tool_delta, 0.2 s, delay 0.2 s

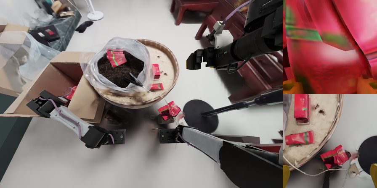R 256 262 251, -3 89 45, 100 1 4, 94. L -619 834 211, -17 98 9, 51 1 86, 52. Camera 990, 1 91 41, 100 -1 0

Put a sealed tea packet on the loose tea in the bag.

R500500500 L473501475500502500495
